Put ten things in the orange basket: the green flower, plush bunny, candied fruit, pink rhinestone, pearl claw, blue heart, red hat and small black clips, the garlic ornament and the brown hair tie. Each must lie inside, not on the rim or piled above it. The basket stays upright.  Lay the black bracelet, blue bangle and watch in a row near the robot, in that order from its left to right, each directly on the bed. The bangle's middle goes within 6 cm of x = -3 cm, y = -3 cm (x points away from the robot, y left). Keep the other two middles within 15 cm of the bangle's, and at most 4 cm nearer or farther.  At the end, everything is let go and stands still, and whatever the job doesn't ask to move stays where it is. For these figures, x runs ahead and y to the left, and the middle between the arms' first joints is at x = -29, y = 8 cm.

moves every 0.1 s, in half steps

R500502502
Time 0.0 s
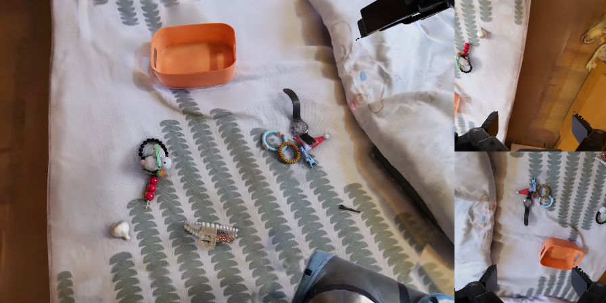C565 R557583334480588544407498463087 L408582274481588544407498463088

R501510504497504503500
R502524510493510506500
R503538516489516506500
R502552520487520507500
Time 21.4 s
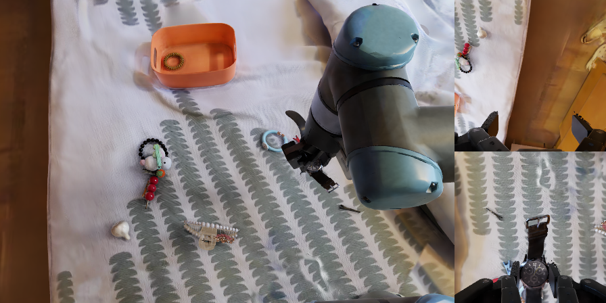C565 R543646311501600500405501468037 L408582274481588544407498463088

R484638438500492502490
R484672407500490502490
R488658398500492500490
R491608420
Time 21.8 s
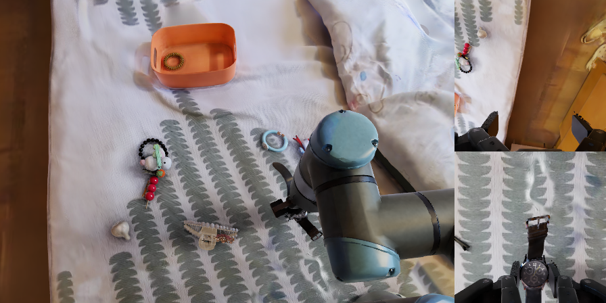C565 R541674295500600500407500463037 L408582274481588544407498463088

R497550460
R498512490
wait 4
R500502502
R500504502500498500490
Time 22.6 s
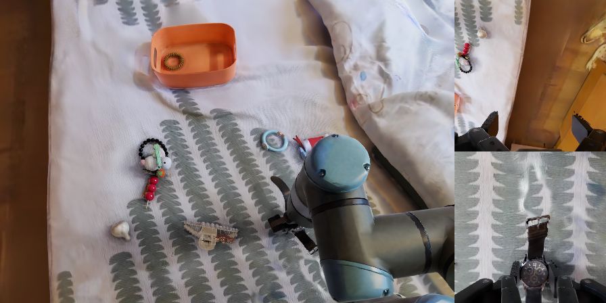C565 R540678292500600500407500462037 L408582274481588544407498463088

R500506502
R500506500
R500506500
R500506500
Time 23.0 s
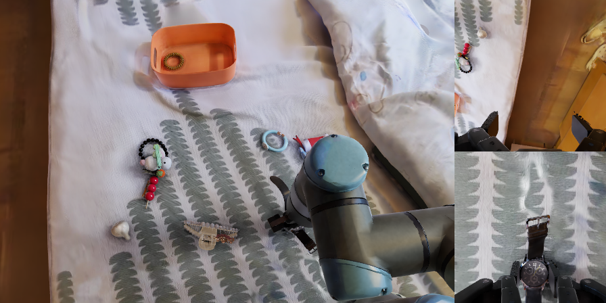C565 R540679292500600500408500462037 L408582274481588544407498463088

R502506500
hold
hold
hold
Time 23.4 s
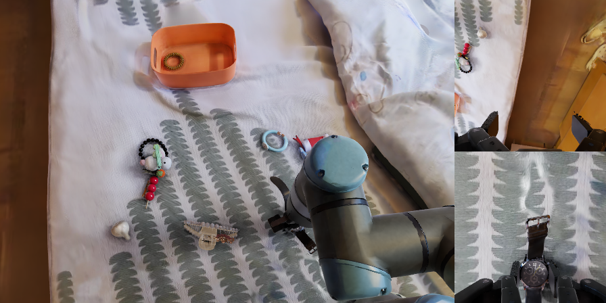C565 R541679292500600500408500462037 L408582274481588544407498463088

hold
R500502500
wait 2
R500502500
hold
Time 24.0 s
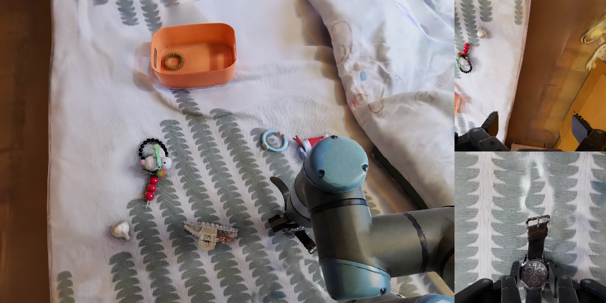C565 R541680292500600500408500462037 L408582274481588544407498463088

hold
hold
hold
R500500500500500500515
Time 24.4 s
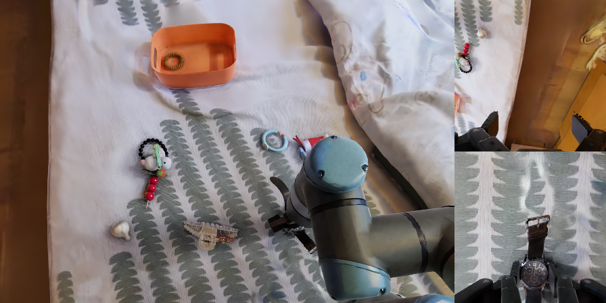C565 R541680292500600500408500462037 L408582274481588544407498463088

R500500500500500500515
R500498500500500500515
R500498500500500500510
R500480498
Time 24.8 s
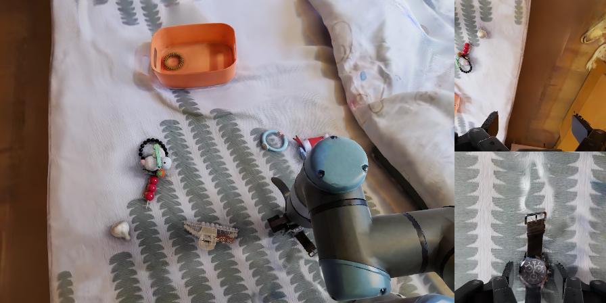C565 R541680292500600500408500462052 L408582274481588544407498463088

R500464500
R510436506500484502500
R521422510500468502500
R550418522500456502500
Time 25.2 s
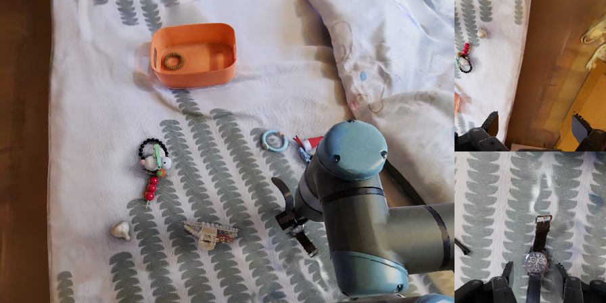C565 R543669293500600499413499451052 L408582274481588544407498463088

R572428527502456500500
R587436532502454500500
R587438532502454500500
R576448528500454500500
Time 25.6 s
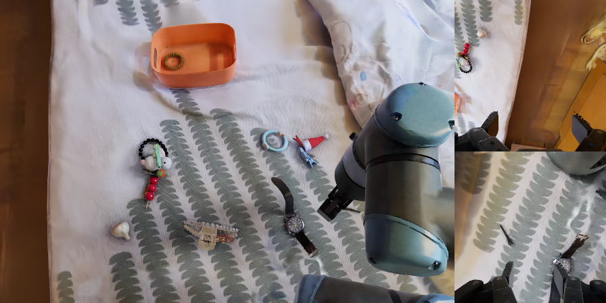C565 R558657298500600500431500428052 L408582274481588544407498463088

R565456525500454500500
R534474513500470500500
R516486507500488500500
hold
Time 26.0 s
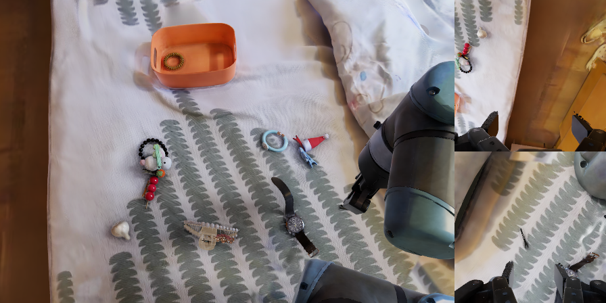C565 R564653300500600500444499417052 L408582274481588544407498463088

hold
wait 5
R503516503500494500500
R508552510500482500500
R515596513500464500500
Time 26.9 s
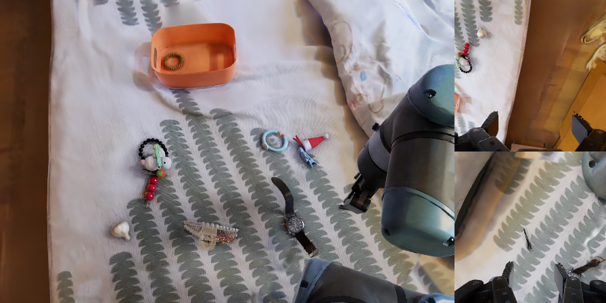C565 R565658302500600500449500414052 L408582274481588544407498463088

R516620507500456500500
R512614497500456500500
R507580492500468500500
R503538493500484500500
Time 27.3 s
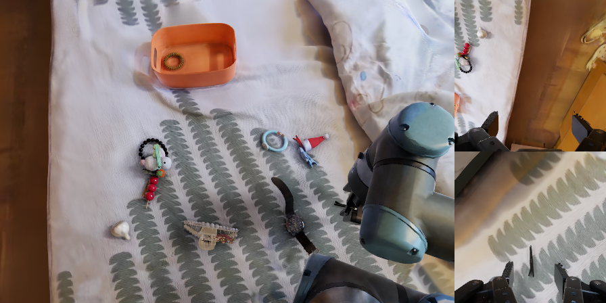C565 R567676302500600500471500404052 L408582274481588544407498463088

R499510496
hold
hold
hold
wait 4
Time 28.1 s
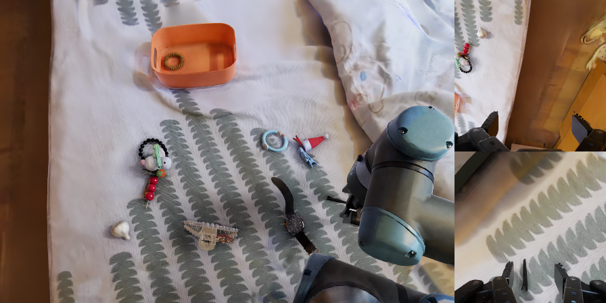C565 R567676302500600500472500404052 L408582274481588544407498463088

R497504507496500501470
R494506511494500501470
R493506516494500501471
R493504516494498501488
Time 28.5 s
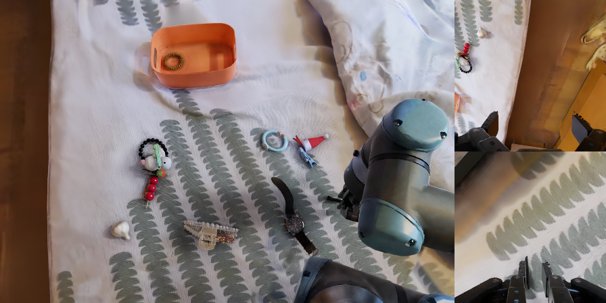C565 R566678303499600497472497404021 L408582274481588544407498463088

R495502513
R496504511
R498506509498500500500
R498508509
